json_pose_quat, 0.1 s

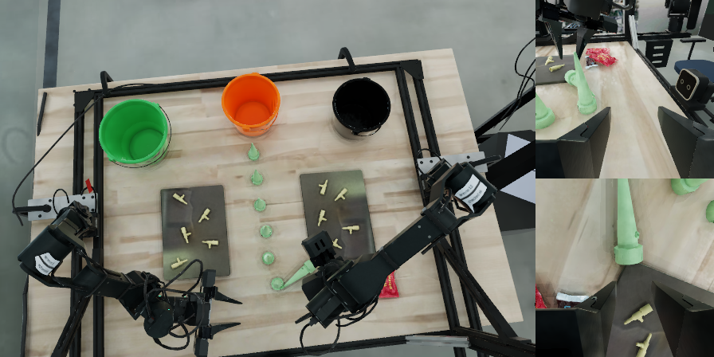R -167 -132 59, 25 19 -95, 86 40 31, 30. L -255 85 74, -18 -95 -27, -98 18 0, 40. Camera -194 -6 1035, 25 -2 -97, -11 -99 -1
{"right": {"position": [-0.167, -0.132, 0.059], "rotation": [0.057, 0.529, 0.833, 0.151], "gripper": 0.030}, "left": {"position": [-0.255, 0.085, 0.074], "rotation": [0.465, 0.508, -0.613, 0.387], "gripper": 0.040}}

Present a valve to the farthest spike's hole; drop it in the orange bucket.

{"right": {"position": [-0.174, -0.119, 0.059], "rotation": [0.077, 0.507, 0.847, 0.142]}, "left": {"position": [-0.254, 0.088, 0.074], "rotation": [0.462, 0.511, -0.613, 0.387]}}
